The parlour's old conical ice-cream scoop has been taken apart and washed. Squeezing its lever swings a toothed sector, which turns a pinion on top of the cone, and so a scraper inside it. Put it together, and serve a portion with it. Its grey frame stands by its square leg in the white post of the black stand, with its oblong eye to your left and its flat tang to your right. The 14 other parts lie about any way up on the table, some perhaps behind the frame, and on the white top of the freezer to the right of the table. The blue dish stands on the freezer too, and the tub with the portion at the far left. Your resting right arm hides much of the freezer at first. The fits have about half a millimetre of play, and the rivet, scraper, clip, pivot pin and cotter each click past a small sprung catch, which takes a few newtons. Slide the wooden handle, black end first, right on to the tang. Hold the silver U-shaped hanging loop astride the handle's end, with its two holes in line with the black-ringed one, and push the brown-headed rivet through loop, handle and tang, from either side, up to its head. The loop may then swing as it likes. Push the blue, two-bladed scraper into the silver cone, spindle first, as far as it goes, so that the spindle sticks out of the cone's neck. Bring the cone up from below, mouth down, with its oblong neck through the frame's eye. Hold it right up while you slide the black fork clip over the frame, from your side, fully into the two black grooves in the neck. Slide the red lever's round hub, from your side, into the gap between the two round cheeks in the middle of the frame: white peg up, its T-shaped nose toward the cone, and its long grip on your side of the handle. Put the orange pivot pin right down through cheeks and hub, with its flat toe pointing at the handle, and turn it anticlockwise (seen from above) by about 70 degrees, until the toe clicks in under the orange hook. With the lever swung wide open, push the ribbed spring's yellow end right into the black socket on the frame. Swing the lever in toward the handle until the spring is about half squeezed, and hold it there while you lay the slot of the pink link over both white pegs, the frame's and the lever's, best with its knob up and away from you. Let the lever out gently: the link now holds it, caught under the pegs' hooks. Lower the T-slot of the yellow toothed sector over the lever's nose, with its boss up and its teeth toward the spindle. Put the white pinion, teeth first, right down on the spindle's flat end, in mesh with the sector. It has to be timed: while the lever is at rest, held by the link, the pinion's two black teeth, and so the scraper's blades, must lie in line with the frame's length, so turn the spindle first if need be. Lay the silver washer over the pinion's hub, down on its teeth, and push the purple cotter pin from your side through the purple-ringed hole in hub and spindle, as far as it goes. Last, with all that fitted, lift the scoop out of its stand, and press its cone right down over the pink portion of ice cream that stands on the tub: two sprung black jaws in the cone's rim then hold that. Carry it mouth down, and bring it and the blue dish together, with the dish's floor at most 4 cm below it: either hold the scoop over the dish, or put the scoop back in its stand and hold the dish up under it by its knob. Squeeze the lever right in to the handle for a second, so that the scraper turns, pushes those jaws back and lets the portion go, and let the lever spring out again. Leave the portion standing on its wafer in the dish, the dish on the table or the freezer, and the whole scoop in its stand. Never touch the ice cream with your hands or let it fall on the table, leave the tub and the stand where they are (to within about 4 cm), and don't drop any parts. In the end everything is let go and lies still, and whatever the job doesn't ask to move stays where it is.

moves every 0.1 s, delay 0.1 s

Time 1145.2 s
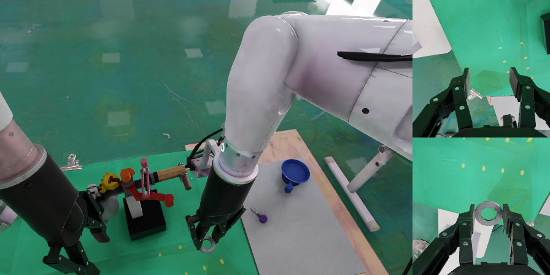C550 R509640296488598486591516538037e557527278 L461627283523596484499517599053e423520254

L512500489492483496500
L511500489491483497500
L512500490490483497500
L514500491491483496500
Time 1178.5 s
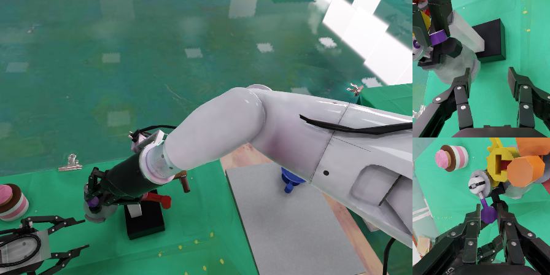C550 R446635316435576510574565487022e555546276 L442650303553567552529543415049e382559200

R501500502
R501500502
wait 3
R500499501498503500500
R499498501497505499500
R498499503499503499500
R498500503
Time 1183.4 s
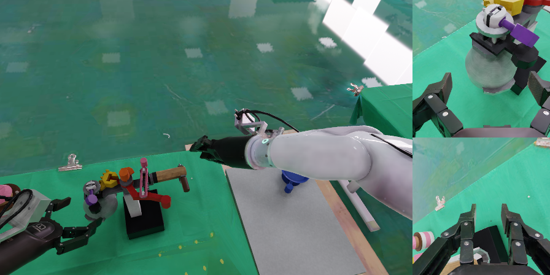C550 R504643360451570553577563488034e585552266 L439652319540556573588500452096e384563201

R500508499
R500507499501500500500
R501508499
R502508499500500499500
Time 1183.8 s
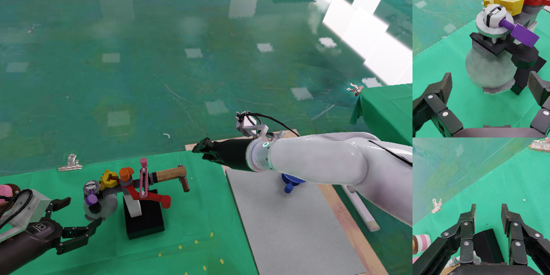C550 R505646361452569554577563488034e585553265 L439652319540556573588500452096e384563201

R501506499
R497502497
R497502497
R498501497
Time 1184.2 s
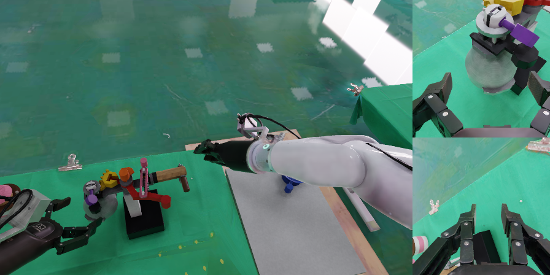C550 R506647361453569554577562487034e584554265 L439652319540556573588500452096e384563201

R498501498
R498501497
R498501498
R499501499
hold
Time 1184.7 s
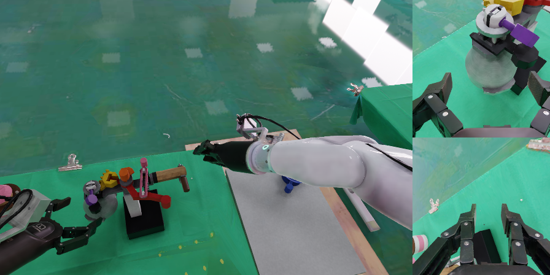C550 R506647361453570554577562488034e584554265 L439652319540556573588500452096e384563201

hold
hold
L504505504501499500500
L509510508502498499500
L512512510
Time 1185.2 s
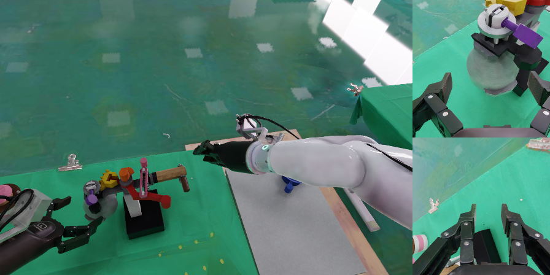C550 R506647361453570554577562488034e584554265 L439653320539555574588501453096e386564202

L510511512
L509509514
L510509515
L509507512
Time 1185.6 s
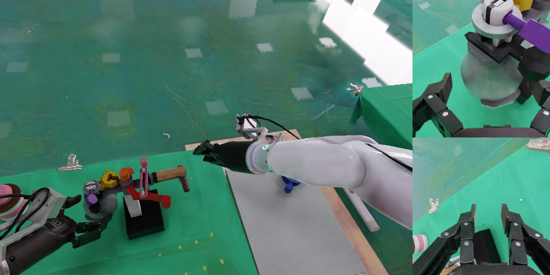C550 R506647361453570554577562488034e584554265 L442659325538555574589500454096e391570205

L507504509
L504501505500500500470
L502499502500500500470
L502499500500501500478
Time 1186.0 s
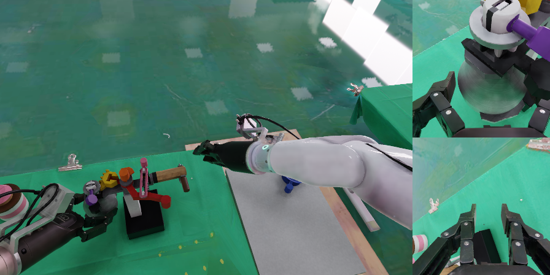C550 R506647361453570554577562488034e584554265 L444660328538555574589500454088e393572208

L501500500500501500487
L501500500500500500487
L501500500500500501487
L501495500501500499490
